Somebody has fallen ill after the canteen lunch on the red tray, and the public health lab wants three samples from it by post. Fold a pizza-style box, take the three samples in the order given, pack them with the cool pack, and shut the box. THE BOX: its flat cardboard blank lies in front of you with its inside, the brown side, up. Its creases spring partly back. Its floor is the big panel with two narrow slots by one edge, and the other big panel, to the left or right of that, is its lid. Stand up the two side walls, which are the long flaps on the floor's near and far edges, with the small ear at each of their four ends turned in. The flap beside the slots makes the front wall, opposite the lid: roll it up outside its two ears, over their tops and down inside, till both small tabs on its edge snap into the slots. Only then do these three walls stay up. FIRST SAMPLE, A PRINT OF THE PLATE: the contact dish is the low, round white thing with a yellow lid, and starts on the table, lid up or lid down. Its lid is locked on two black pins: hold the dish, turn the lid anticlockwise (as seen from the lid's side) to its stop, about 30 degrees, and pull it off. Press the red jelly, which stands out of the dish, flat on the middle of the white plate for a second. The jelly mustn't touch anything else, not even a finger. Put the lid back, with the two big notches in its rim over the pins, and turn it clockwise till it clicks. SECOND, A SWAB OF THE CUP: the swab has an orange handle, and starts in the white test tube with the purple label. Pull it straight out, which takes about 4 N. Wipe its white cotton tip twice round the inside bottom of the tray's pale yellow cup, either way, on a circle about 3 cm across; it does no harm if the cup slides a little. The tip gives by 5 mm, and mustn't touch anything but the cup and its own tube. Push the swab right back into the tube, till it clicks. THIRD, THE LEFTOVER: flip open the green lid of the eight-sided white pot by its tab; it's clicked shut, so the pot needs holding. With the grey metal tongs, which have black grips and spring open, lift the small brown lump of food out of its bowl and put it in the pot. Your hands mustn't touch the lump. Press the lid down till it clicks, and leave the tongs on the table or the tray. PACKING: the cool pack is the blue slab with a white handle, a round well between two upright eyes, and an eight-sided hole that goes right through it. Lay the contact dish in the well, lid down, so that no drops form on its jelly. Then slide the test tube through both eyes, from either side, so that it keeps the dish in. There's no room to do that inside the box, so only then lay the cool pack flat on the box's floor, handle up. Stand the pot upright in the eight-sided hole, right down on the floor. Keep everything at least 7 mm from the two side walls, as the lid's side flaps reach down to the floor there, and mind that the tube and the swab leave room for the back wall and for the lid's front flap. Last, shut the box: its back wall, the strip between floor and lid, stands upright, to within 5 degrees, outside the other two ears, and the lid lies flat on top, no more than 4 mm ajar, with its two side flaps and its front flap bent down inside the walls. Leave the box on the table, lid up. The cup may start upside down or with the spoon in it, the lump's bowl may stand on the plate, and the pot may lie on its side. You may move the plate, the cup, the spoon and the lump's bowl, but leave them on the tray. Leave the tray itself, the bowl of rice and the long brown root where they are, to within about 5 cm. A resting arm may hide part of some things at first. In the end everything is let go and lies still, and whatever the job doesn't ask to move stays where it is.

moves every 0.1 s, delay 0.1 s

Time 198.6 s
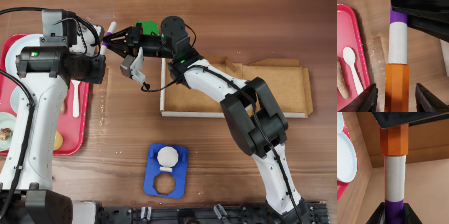C574 R456674351401501510501401514015 L452674334512591540598497478037

R504491503513499498490 L503500503492502504500
R504488503515499498490 L503500504490502504500
R504487503515499498490 L502501505491502504500
R504489503511499499490 L502501505495502503500
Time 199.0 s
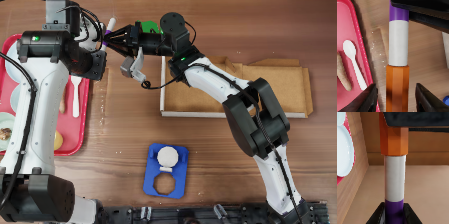C574 R456672352401503510497400501015 L452674334509595530597498477037

R504492503507499500490 L503500505499501503500
R504496503503499500490 L503500503
R504498503 L503501503
R504497503 L503501503
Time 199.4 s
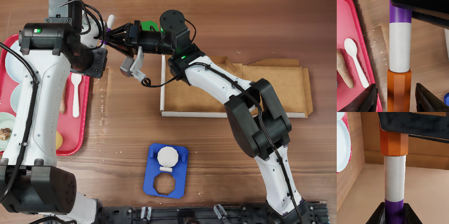C574 R456671352401503510497400494015 L452674335508596527597499477037

R504497503 L503501502
R503498502 L502501502
L501501502
hold
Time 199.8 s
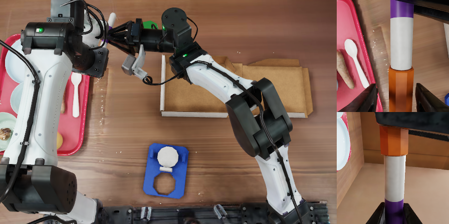C574 R458670352400502510497400494015 L453674335507596527597500476037

hold
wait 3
L502500499
L504500499
L504500499
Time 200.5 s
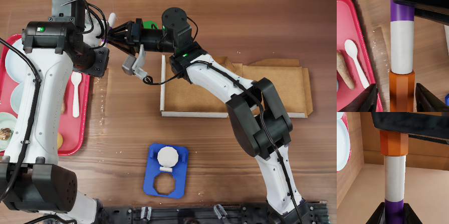C574 R457670352400502509497400494015 L453674335507596527597500476037

L502500499
L500500499500499499463
L500500499500499499463
L500500499500499499483
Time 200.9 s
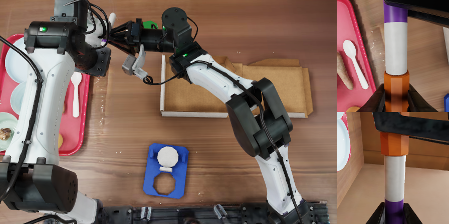C574 R457670352400502509497400494015 L454674335507596527597500475018

L500500499500500499483
L500500499500500500483
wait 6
R500501500500501500527
R500500500500501500527
